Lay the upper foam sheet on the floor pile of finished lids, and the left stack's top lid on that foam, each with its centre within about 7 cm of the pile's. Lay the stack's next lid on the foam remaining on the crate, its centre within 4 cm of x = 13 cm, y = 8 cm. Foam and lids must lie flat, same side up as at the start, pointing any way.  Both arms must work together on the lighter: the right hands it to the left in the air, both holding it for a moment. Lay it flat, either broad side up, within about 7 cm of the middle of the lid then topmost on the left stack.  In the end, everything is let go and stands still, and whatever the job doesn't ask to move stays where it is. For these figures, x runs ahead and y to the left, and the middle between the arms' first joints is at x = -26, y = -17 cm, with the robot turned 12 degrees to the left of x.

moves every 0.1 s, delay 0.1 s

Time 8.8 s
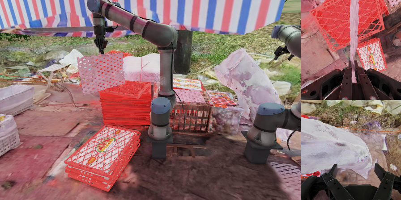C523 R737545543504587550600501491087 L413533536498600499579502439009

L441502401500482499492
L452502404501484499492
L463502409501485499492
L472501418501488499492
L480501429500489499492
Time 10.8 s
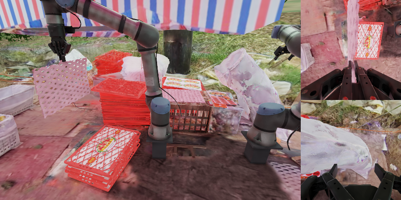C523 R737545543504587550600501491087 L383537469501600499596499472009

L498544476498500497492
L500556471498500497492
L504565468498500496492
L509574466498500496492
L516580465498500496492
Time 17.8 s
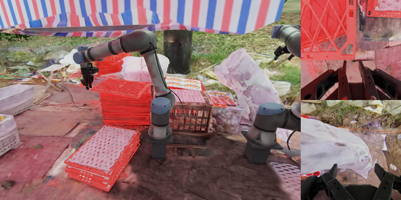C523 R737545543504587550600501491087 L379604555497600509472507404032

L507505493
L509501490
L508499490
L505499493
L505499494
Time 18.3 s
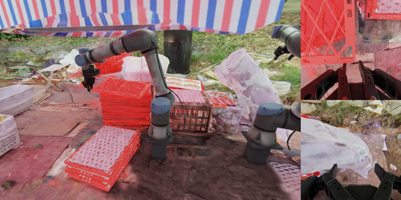C523 R737545543504587550600501491087 L382606552497600509472507404032

L504499494
L506499493
L505499494
L505499494
L504499494
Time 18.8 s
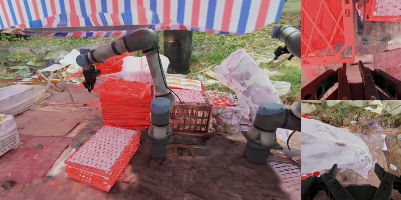C523 R737545543504587550600501491087 L385606549497600509472507404032

L503498495
L500492497
L498486498
L496482499
L497488499
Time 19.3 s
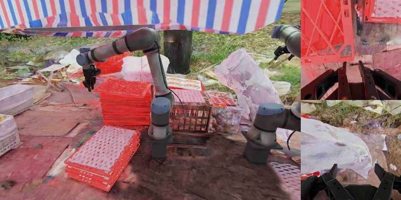C523 R737545543504587550600501491087 L385603548497600509472507404032

L498494500
L499498500
L500498500
L500498500
hold
hold
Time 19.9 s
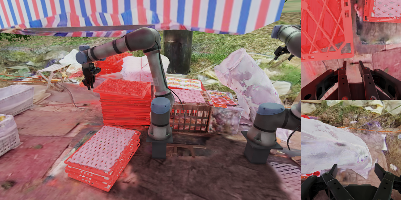C523 R737545543504587550600501491087 L384601548497600509471507404032

hold
L501504501501496500500
L502508502502491500500
L506508498502492500500
L509504493501496500500
L511501490
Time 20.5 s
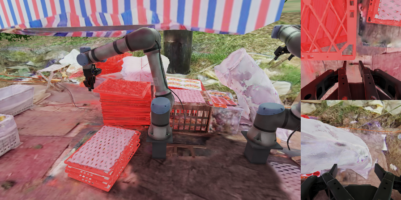C523 R737545543504587550600501491087 L386603547496599510479509403032

L511501490
L511502489
L511502489
L510502489
L510501490
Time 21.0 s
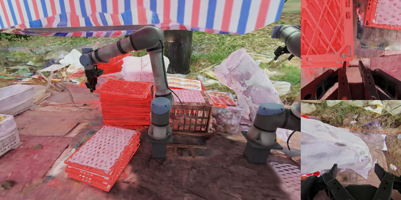C523 R737545543504587550600501491087 L391604543496599510479509403032

L511501489
L511501489
L511502489
L510502490
L511502490
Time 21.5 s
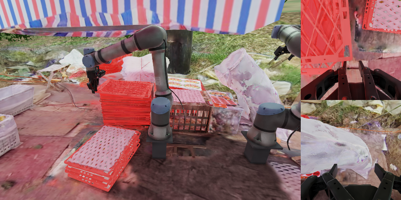C523 R737545543504587550600501491087 L396605538496599510479509403032

L511501490
L511501489
L510501490
L506501493
L502495496501502499500
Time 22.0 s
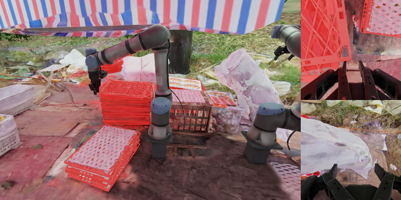C523 R737545543504587550600501491087 L401605534496599510479509403032

L498489497503503498500
L496486497504503497500
L496489497508505494500
L497492497512509491500
L498494497516511488500
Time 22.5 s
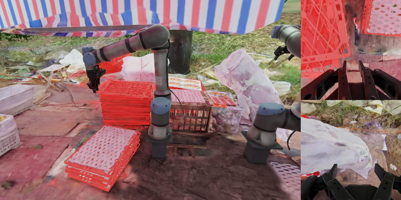C523 R737545543504587550600501491087 L400600532505598520473520406032

L497495497516511488500
L497495496516511488500
L497495496516511489500
L498494496516511488500
L497494496516511488500
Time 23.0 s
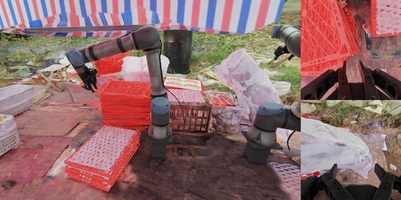C523 R737545543504587550600501491087 L399598531525589539465546418032

L497495496513510490500
L498497497511508492500
L499499499505504496500
L499500499503501498500
hold
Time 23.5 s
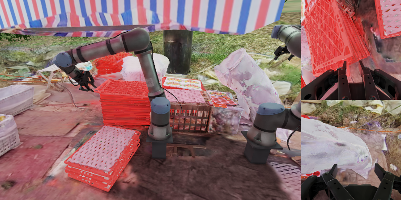C523 R737545543504587550600501491087 L398596530541577549463563432032

hold
hold
hold
L501502500503503497500
L501504501507506494500
L500506502512509491500
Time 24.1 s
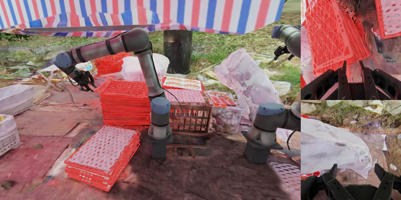C523 R737545543504587550600501491087 L399596530545574550463567435032

L500507502515510490500
L501507501516511489500
L501507501516511489500
L501507501516512488500
L500508502516511489500
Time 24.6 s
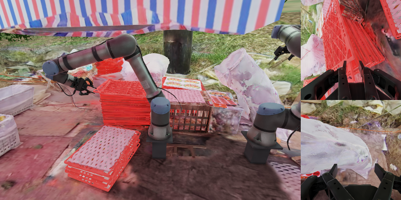C523 R737545543504587550600501491087 L400599531565551556467586460032

L500508501516512489500
L501508502515511489500
L501507501515512488500
L502508501515511488500
L501508501516512488500
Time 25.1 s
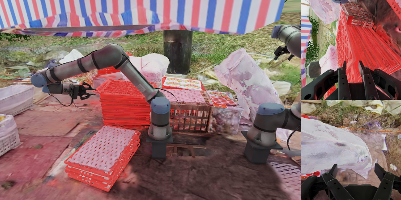C523 R737545543504587550600501491087 L400601531582524552479597487032

L501508501516512489500
L505507504515511490500
L511507505513509491500
L510505505508506494500
L510503505503503497500
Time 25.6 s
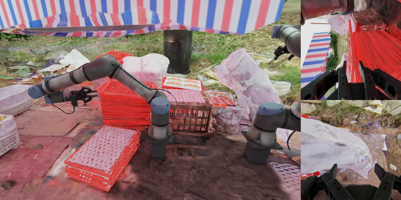C523 R737545543504587550600501491087 L402604532591502542493599509032

L511501506
L516501507
L515500507
L514500507
L510500505
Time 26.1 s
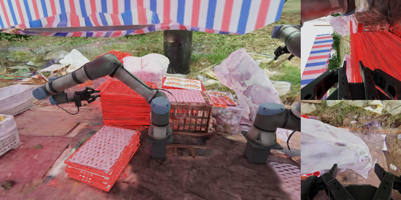C523 R737545543504587550600501491087 L408605535591500541495599511032

L509499505500500500490
L509499505500500500490
L508499505500500500491
L504500503500500500478
L501500501500500500478
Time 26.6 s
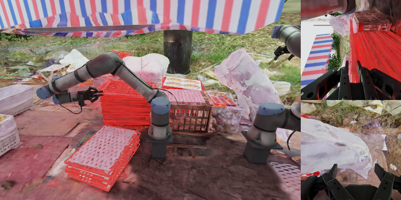C523 R737545543504587550600501491087 L412604536591500541495599511022

L500500500500500500480
L500500500500500500491
L500500500500500500491
L500500500500500500491
L500494499
L500488498
L499483498
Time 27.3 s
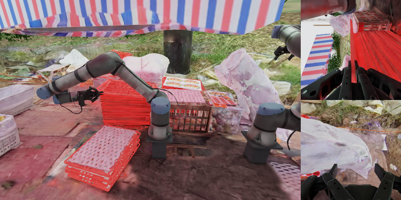C523 R737545543504587550600501491087 L412603537591500541496599511010

L499487497
L499487497
L499486497
L499484497
L499490498
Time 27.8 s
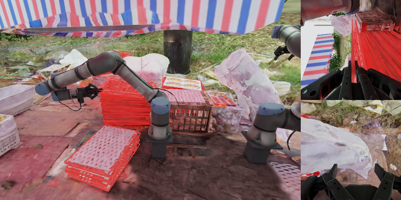C523 R737545543504587550600501491087 L412597536591500541496599511010

L500496498
hold
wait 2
L498499495500499500491
L492498484500495500491
L483496466500490500491
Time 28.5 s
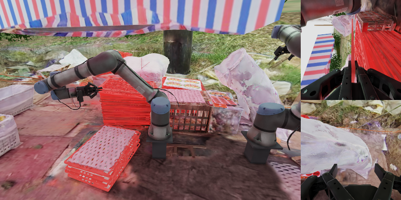C523 R737545543504587550600501491087 L411595534591500542495599511010

L476494447499485500491
L472492430498480499491
L472491414498476499491
L475490402498473498491
L482490391498471498491
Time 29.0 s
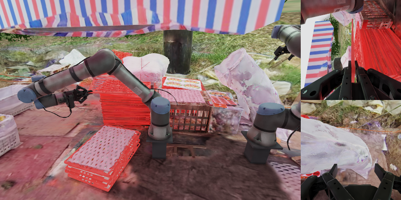C523 R737545543504587550600501491087 L399592501573500568493600507010

L491489385498469497491
L501489381499467498491
L511489383499467498491
L521489386499468497491
L529490393499469497491
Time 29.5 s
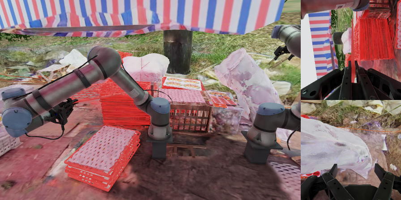C523 R737545543504587550600501491087 L400587448531500595496600502010

L535491403499471497491
L538492415500473498491
L538493429500477498491
L534494444500481498491
L527496460500486498491
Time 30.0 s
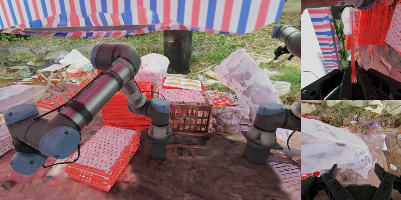C523 R737545543504587550600501491087 L416583411491500600499600500010

L517498476500491499491
L508499489500496500491
L502499497
hold
hold
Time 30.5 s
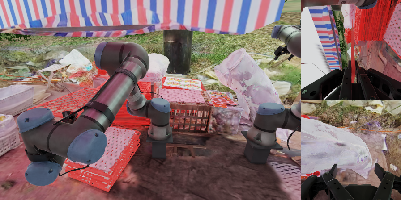C523 R737545543504587550600501491087 L420583405484500599500600500010

hold
L503510497
L510538491
L521576485
L532607484
L541624489
L545625499
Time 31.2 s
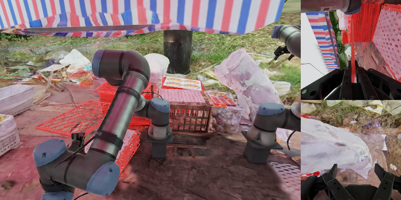C523 R737545543504587550600501491087 L429610400484501599500600499010

L544614509
L537591515
L525559513
L512527507
L503507502
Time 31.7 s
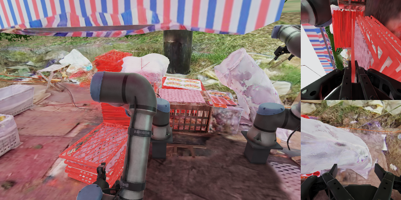C523 R737545543504587550600501491087 L445652403484501599500600499010

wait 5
L500504501
L501507501
L501510501
L501509501
L501509501
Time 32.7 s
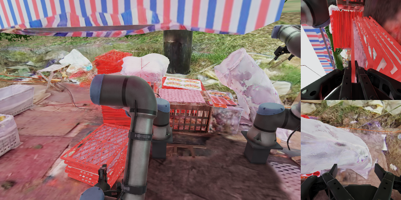C523 R737545543504587550600501491087 L445655404484500599500600500010

L501509501
L501506501496500499514
L500501501491500498510
L500496501487500497514
L500495501485500498500
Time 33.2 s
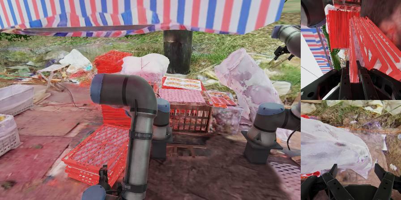C523 R737545543504587550600501491087 L445657404484509598502600491020

L500495502485500498507
L499495502485500498500
L500496495490500498500
L501498489495500499500
L503499485
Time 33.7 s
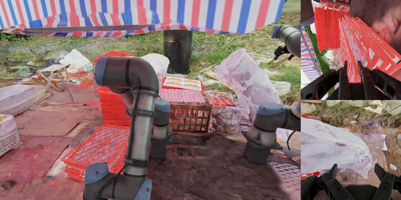C523 R737545543504587550600501491087 L445655403484527595504596474027

L503500487
L503500488
L502500489
L502500490
L502500491
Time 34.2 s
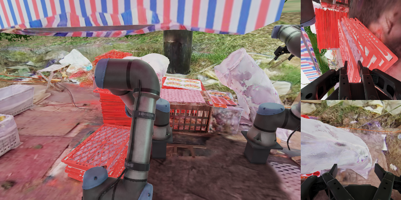C523 R737545543504587550600501491087 L446655399484527595504596474027

L502500492
L501500493499500500500
L501496492499500500509
L502492490499500500509
L503488488500500500508
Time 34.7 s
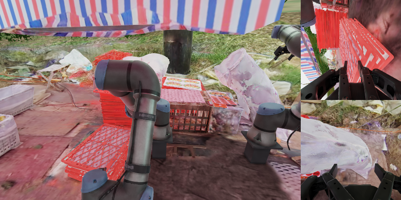C523 R737545543504587550600501491087 L447654395484527595504596473036

L502489489
L501493493
L500497497
hold
hold
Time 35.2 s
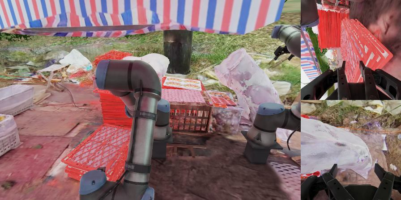C523 R737545543504587550600501491087 L447652392484527595504596473036

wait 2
L498500501499501500500
L491498503498504499500
L480494508497507499500
L467490513496511499500
L457486520495515500500
L447483527494518500500
L441480536493521500500
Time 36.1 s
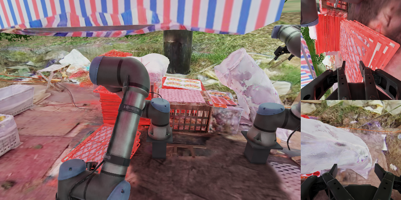C523 R737545543504587550600501491087 L435648397499533594500594467036

L435476546492523500500
L432473558492526501500
L431469570491527502500
L434467582491528503500
L438463593491528504500
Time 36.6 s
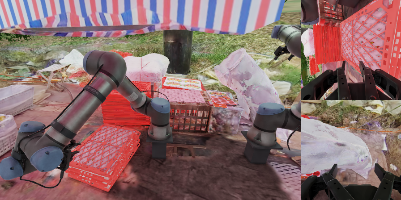C523 R737545543504587550600501491087 L403635426536546581482589458036

L445461603492528505500
L454459611492528506500
L466459616492528506500
L477459618493527506500
L488460616494526507500
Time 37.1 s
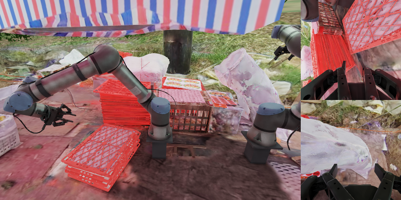C523 R737545543504587550600501491087 L384618470560558556458582460036

L499462612496524507500
L508464604496522507500
L514467593497519506500
L517471580497517506500
L518476565499514504500
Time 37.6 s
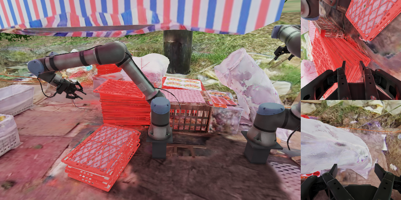C523 R737545543504587550600501491087 L386602517568568529438574474036

L516482548499510503500
L511489529500506502500
L505495514
L501499504
hold
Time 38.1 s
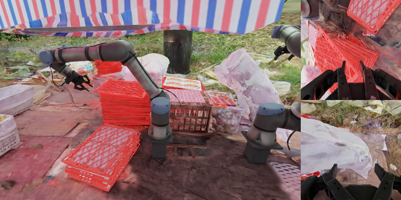C523 R737545543504587550600501491087 L391596534568571520432571481036

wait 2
R495498502
R481492508501499503500
R460482515501498506500
R439472520502497509500
R421465520501496511500
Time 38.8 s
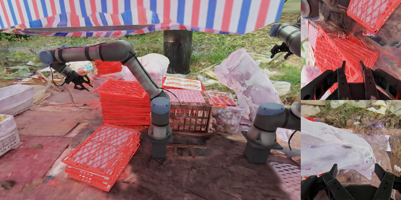C523 R729541547499586550600505492087 L391596534568571520432571481036

R407460515500496513500
R397456505499495515500
R392454493498494516500
R395454479496494516500
R401455468494494516500
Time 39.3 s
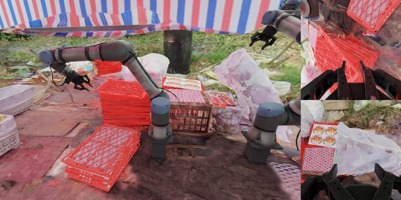C523 R685523550477584549596527499087 L391596534568571520432571481036

R412458458492494515500
R425463454492494513500
R440468453491495511500
R455474457492496509500
R470480465494497507500
